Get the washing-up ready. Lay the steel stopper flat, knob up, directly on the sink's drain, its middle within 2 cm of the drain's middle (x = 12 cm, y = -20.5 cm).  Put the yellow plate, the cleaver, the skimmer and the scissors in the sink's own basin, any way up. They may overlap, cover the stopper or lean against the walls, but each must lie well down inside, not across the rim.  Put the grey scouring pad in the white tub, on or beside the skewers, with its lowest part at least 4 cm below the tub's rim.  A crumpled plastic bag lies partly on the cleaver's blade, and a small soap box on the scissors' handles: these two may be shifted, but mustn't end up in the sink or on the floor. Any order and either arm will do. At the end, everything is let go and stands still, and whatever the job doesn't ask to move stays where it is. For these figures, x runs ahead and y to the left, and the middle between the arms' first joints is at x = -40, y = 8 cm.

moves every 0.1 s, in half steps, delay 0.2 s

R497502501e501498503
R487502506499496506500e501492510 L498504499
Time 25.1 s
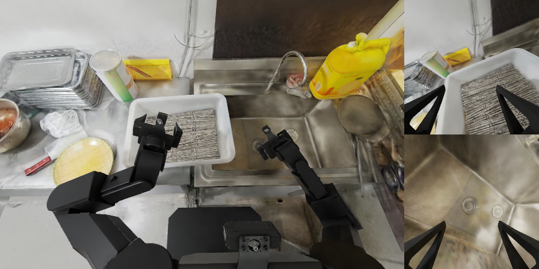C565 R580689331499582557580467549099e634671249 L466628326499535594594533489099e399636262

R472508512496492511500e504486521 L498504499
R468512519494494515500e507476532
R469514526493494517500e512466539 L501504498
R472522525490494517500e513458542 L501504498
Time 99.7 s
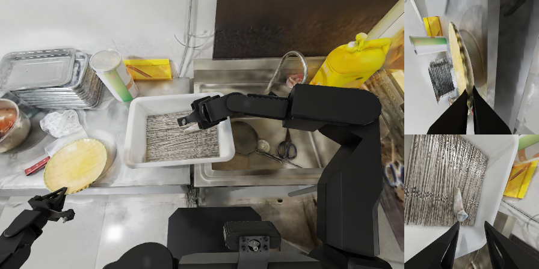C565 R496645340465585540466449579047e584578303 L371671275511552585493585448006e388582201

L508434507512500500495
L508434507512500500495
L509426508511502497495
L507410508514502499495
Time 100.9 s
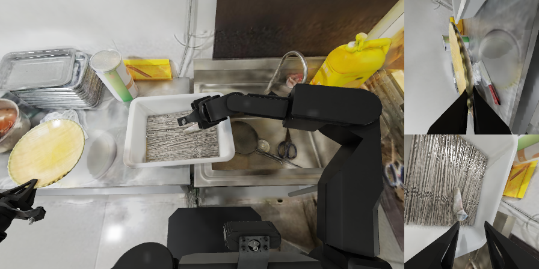C565 R496644340465585540466449579047e584578303 L369640277511541591495591460006e397569187

L506470501
L508472502
L508470502505502499495
L507476500
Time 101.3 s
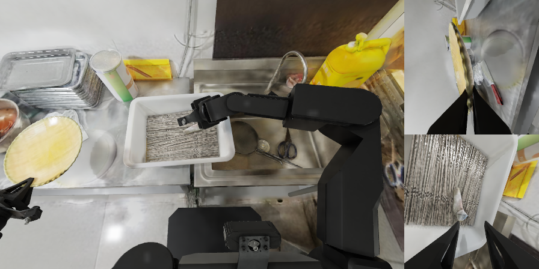C565 R496644340465585540466449579047e584578303 L369637277511539591495592461006e398568186

L504484500
L504486500
L506486501
L506486501
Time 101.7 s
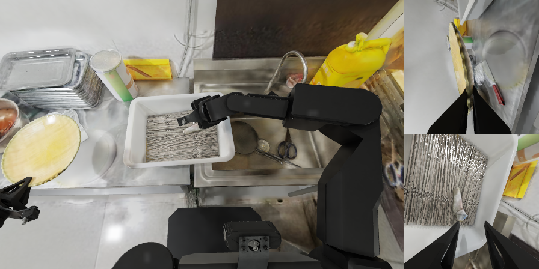C565 R496644340465585540466449579047e584578303 L369635277511539592496592462006e399567185

L506486501
L506486501
L506486501
L504490500
L504494500
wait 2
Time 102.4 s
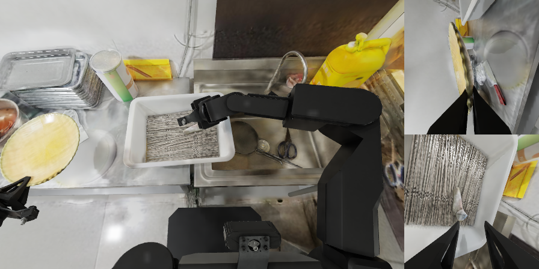C565 R496644340465585540466449579047e584578303 L370634277511537592495593463006e399567185

hold
hold
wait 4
R511494497500500500523 L521496519
R521486496500498500523 L545492538
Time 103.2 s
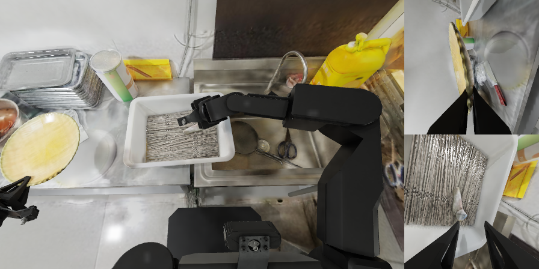C565 R496644340465585540466449579047e585578303 L370633277512537592496593463006e400567185

R529480494500500500512 L566492549
R518486497 L549500531
R516490493 L547502531
R518490492 L551502540
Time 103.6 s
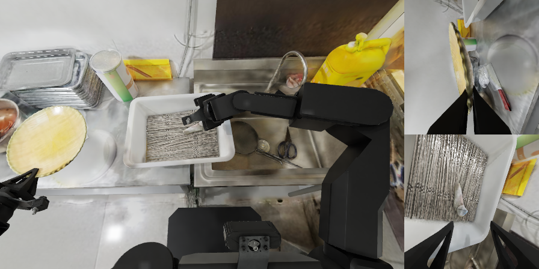C565 R500642340465585540466449579069e588576302 L377631283510536593495593464006e400565185

R527482493 L569496553
R518486497 L555502536499506497495
R516490493502498501500 L550502533
R519492490 L549502539
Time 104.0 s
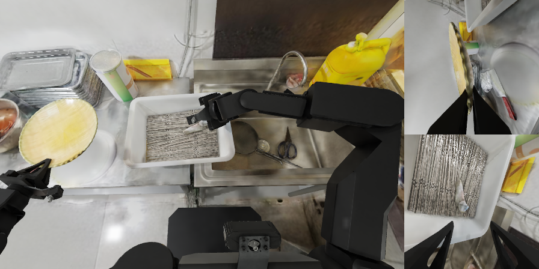C565 R504639339465585540467449579069e593575300 L386629291510536593495593464006e399565187

R530486492503496499500 L565494551
R520488498 L554502535500508496495
R516490496 L551502532499506497495
R520490493503496502500 L547500538
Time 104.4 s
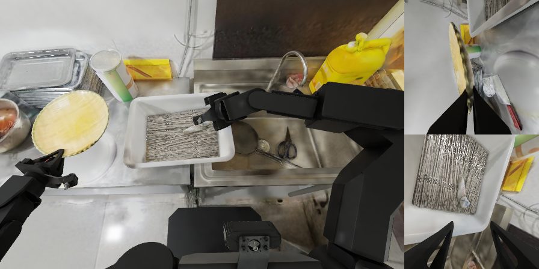C565 R509637337465585540466449579069e597573299 L394628298510537593495593464006e398566190

R529486494505496503500 L565490551
R523490500 L554500535502508497495
R516492496 L551502532501506498495
R520490493504494500500 L548500537
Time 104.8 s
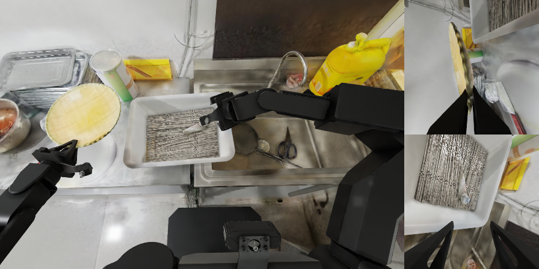C565 R514634336463584541466447578069e603573296 L403626305510537592495593463006e395569194

R529486494506494501500 L569490549502508497495
R523490500 L556498532502510497495
R518494497505498503500 L549498528501508498495
R521494491507494504500 L549496531499506502495
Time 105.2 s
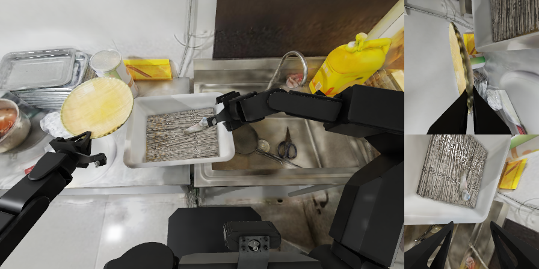C565 R518632335462582542464445576069e608572294 L413625312512537592495593463006e391575199

R531492490507494504500 L572488543505510496495
R523496497 L554496526503508495495
R517496494504496500500 L553496521502510497495
R520492493506492501500 L554496522499512502495
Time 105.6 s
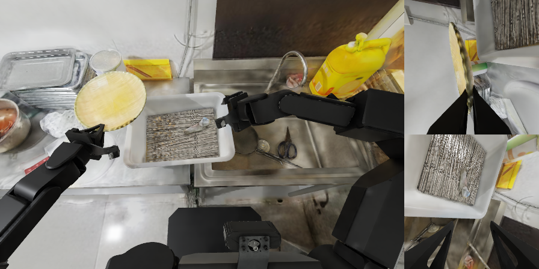C565 R523631334459580544464442573069e614573291 L423624318515537592493593464006e387584205

R530490492508494502500 L579488536505516496495
R523492500506498501500 L551492524505510496495
R517496494506496501500 L551482520507512495495
R520496493508492502500 L552474518507514504495
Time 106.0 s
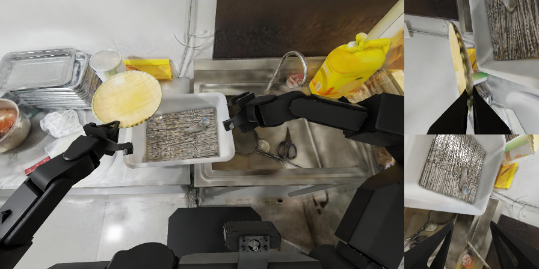C565 R527629333456578545463439570069e620573288 L434625321522540589491592461006e383599214

R528496491507492504500 L580470530510522494495
R523498500505498503500 L552480523507512495495
R517500494505496503500 L543482518505510499495
R518500492508492502500 L555488513503516502495
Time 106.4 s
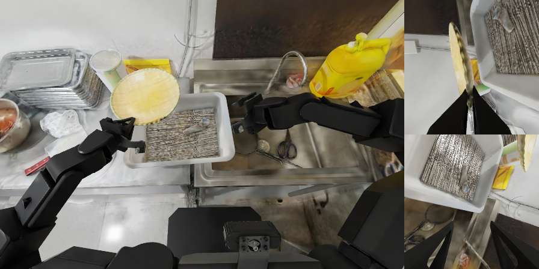C565 R532628332453575547461435565069e625575285 L446623324533539586487592463006e382613224

R531502490507494504500 L581484519505524496495
R521504496 L552490514503516499495
R517506494502496501500 L547488515503514499495
R519506490504492500500 L555488517502516501495
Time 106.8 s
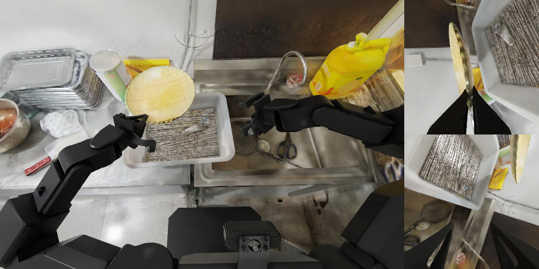C565 R536626331449570549461430560069e631576281 L457622325543538582483592466006e384620235

R528504491507494504500 L578484521504522498495
R523506497 L551488515504514498495
R519510495502496501500 L543490518503512499495
R519510490503492502500 L553490521502516501495
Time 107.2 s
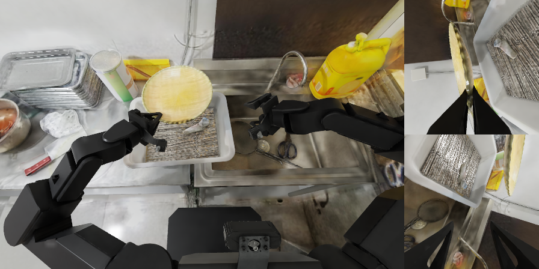C565 R540624330446567551461427555069e636578276 L469621326553538576479592469006e388624245

R527510490505492503500 L578484521502522497495
R524514495 L553488516503514499495
R519512495501498503500 L545490519502512501495
R519510490503494502500 L554488522502516501495
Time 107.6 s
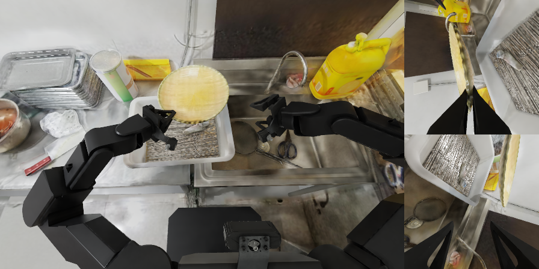C565 R545623329442564551460423550069e641580272 L480620327562538568475593472006e392626255

R528510491505494503500 L579484522502522497495
R521512496 L557490514501516498495
R517512494502496501500 L548492516502512501495
R521508491503492502500 L554490522502516501495
